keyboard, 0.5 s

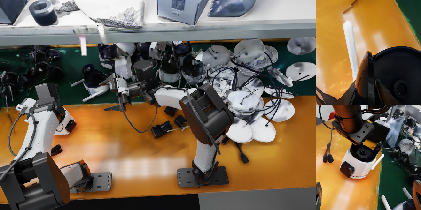R -196 626 410, -97 16 -18, -23 -38 90, 98. L -449 707 342, -63 75 19, 30 1 95, 17. Camera 829, 1 86 51, 100 -1 0

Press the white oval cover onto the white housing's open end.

L> a1 f12 x17
